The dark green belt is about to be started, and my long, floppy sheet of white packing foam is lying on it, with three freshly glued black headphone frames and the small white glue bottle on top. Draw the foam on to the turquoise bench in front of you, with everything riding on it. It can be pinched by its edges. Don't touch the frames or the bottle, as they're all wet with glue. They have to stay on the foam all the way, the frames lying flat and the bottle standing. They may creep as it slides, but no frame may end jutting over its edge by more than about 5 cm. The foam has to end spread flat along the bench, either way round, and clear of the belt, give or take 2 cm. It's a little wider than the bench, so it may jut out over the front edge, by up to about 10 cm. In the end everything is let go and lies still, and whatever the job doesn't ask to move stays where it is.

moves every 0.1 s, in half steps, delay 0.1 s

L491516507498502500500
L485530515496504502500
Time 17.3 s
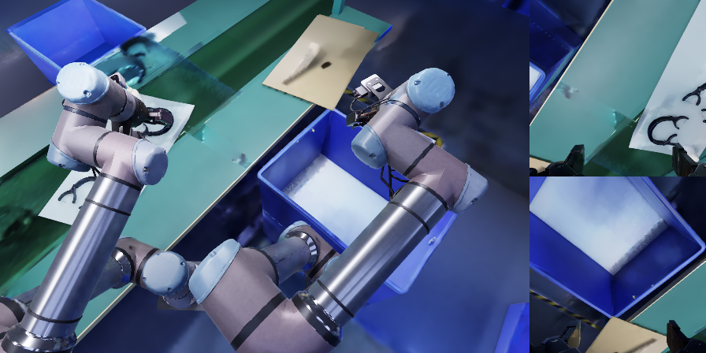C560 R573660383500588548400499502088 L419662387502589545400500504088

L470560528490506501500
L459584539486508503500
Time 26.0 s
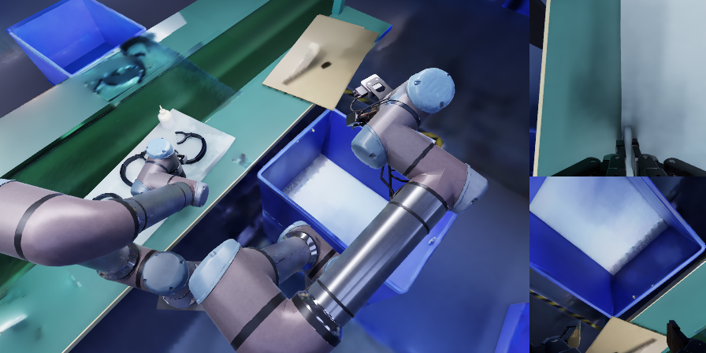C560 R573660383500588548400499502088 L419760377500600499420500560009

L553500428502516500492
L547500437500514500491
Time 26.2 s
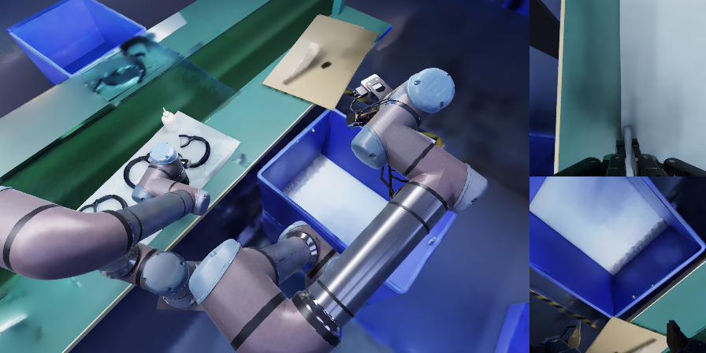C560 R573660383500588548400499502088 L423760372500600500422500563009

L531502456500508500491
L520502473
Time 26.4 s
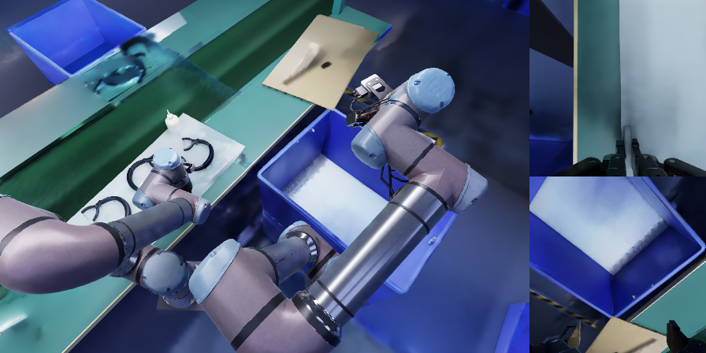C560 R573660383500588548400499502088 L426760368500600500424500565009

L511502485
L505500492
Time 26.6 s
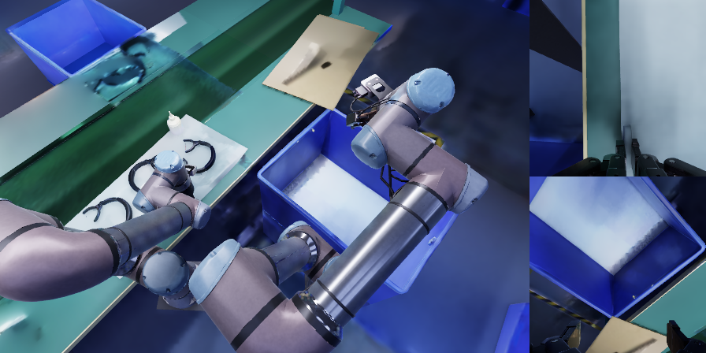C560 R573660383500588548400499502088 L428760366500600500425500566009

hold
hold
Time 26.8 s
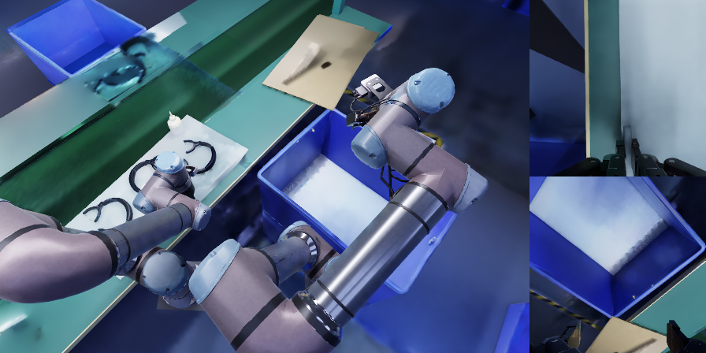C560 R573660383500588548400499502088 L428760365500600500425500566009

hold
hold
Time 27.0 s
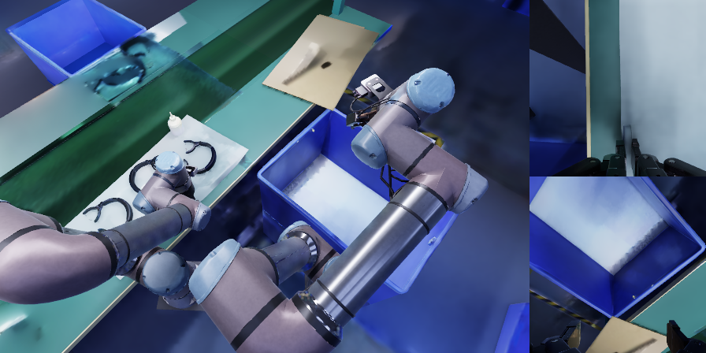C560 R573660383500588548400499502088 L428760365500600500425500566009

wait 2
L504502496500502500491
L509502491
L515502481500506500491
L522502472500508500491
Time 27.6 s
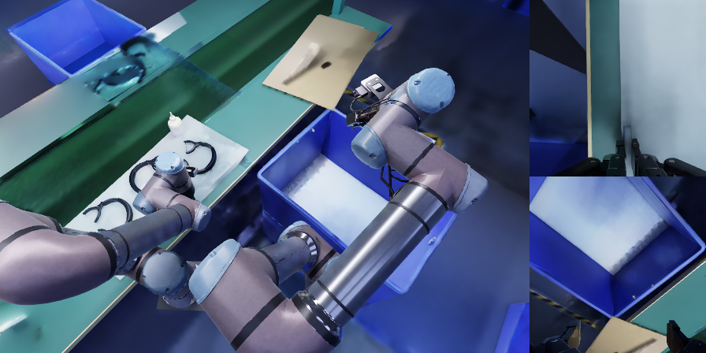C560 R573660383500588548400499502088 L428760365500600500425500566009

L531502458500510500491
L538504449500512500491
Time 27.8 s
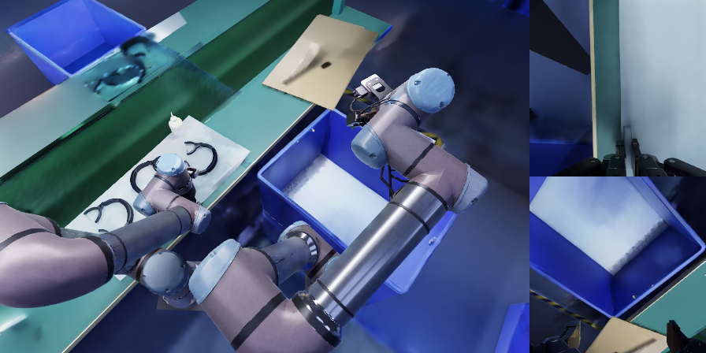C560 R573660383500588548400499502088 L430760363500600500426500567009

L540504447500512500491
L540504449500512500491
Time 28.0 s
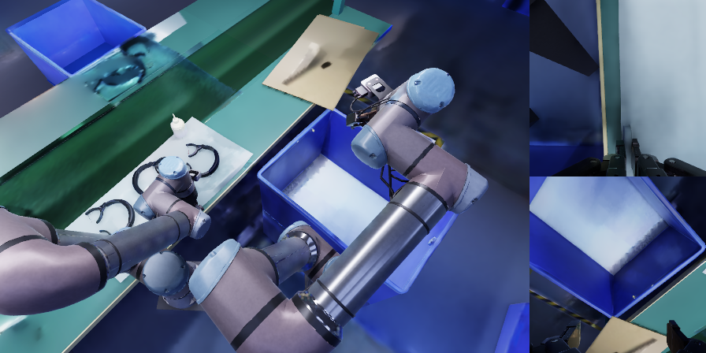C560 R573660383500588548400499502088 L432761360500600499428500569009

L533504456500510500491
L527504464500508500491
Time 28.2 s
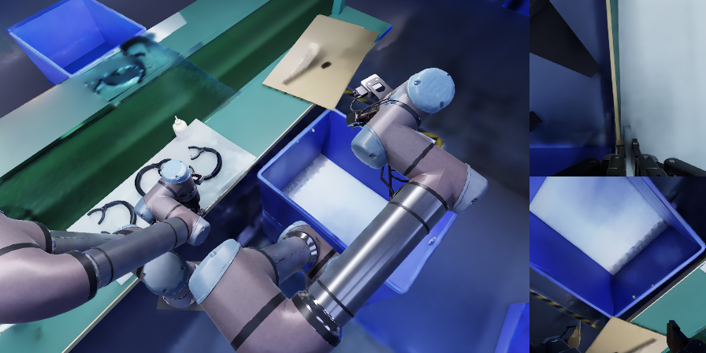C560 R573660383500588548400499502088 L434761357500600499429500571009

L518502475500506500491
L511502485
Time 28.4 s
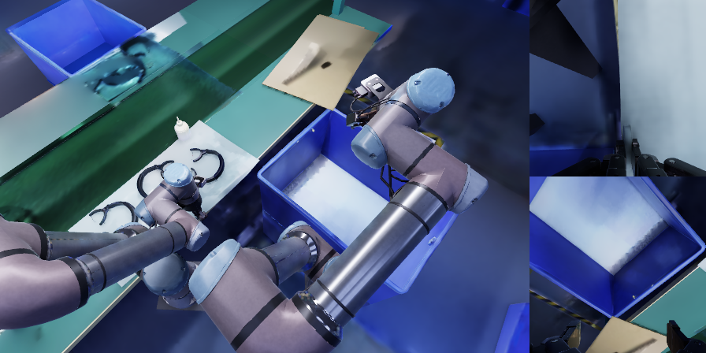C560 R573660383500588548400499502088 L436761355500600499431500572009

L507500492
L504500496
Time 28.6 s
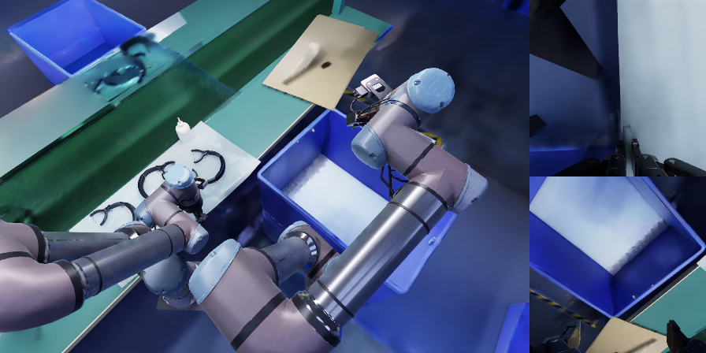C560 R573660383500588548400499502088 L437761354500600499431500573009

hold
hold
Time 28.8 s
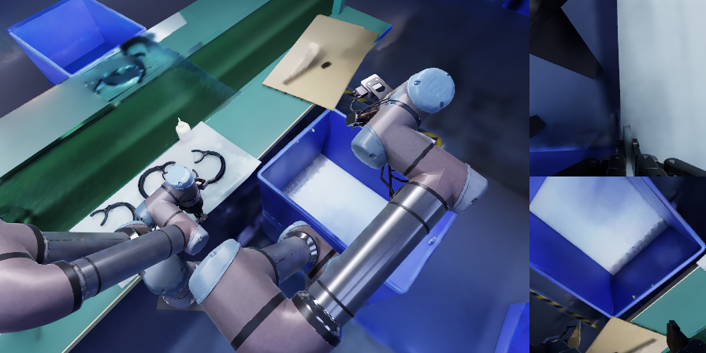C560 R573660383500588548400499502088 L437761353500600499432500573009

hold
hold
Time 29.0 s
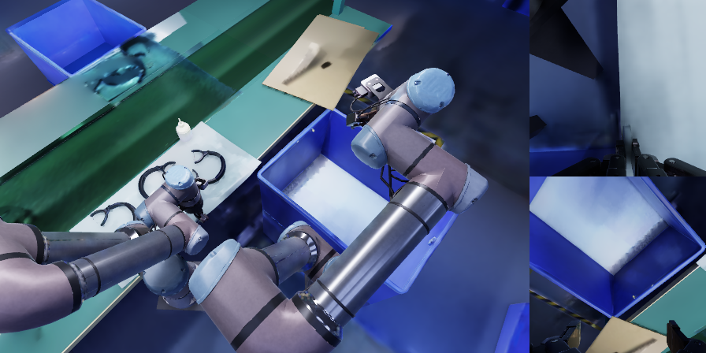C560 R573660383500588548400499502088 L437761353500600499432500573009

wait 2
L500500502500500500540
L500498502500500500540
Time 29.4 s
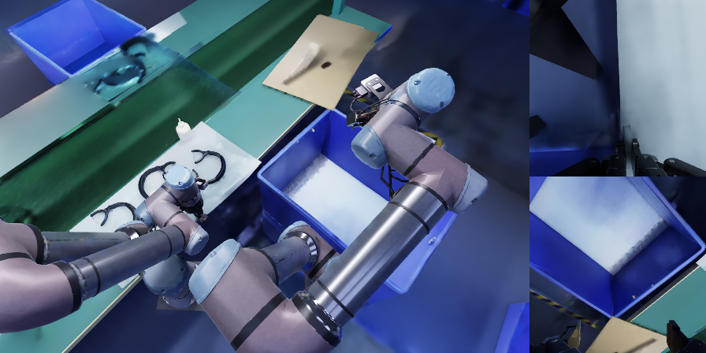C560 R573660383500588548400499502088 L437761353500600499432500573009

L500490502500500500540
L500480502500500500540
